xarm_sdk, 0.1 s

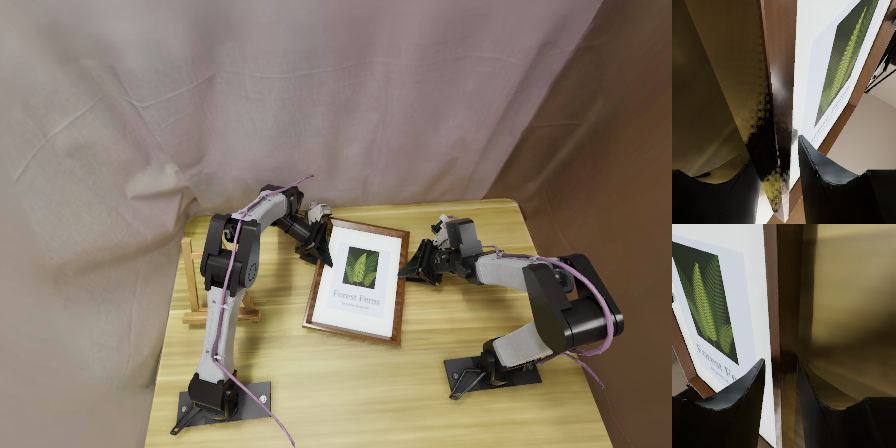R 260 -159 21, 38 61 -69, -23 -66 -71, 24. L 319 46 20, -38 -69 -62, -16 -61 78, 25. Camera -93 43 917, 51 -3 -86, -11 -99 -3
right.set_servo_cartesian([260.5, -158.5, 21.1, -134.3, -6.5, -26.1])
right.set_gripper_position(232)
left.set_servo_cartesian([319.0, 46.3, 20.4, 128.4, 7.0, -23.2])
left.set_gripper_position(247)

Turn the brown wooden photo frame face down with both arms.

right.set_servo_cartesian([264.3, -156.6, 44.6, -135.0, -7.8, -26.0])
right.set_gripper_position(0)
left.set_servo_cartesian([319.4, 53.5, 41.9, 133.2, 6.8, -23.1])
left.set_gripper_position(0)
